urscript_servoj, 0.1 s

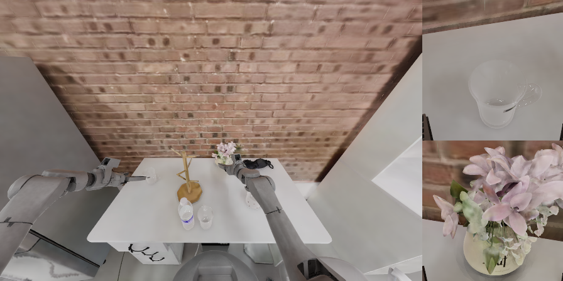R joints -50 -2 -12 -106 2 -47 0, 672 -96 127, 84 18 -51, 21 -98 0, 119. L joints 64 44 -27 -105 -18 54 -42, 539 477 155, 68 -19 -71, -27 -96 0, 116. Base. Camera 51 26 721, 84 -1 -54, -1 -100 0
servoj([-0.8673, -0.0284, -0.2063, -1.8567, 0.0318, -0.8168, -0.0034]) # right
rq_move(3) # right
servoj([1.1256, 0.7615, -0.4790, -1.8384, -0.3128, 0.9496, -0.7323]) # left
rq_move(8) # left
set_base([0.000, 0.000, 0.0000])

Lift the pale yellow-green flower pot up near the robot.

servoj([-0.8058, -0.0176, -0.2067, -1.7110, 0.0318, -0.7261, 0.0108]) # right
rq_move(1) # right
rq_move(5) # left
set_base([0.000, 0.000, 0.0001])
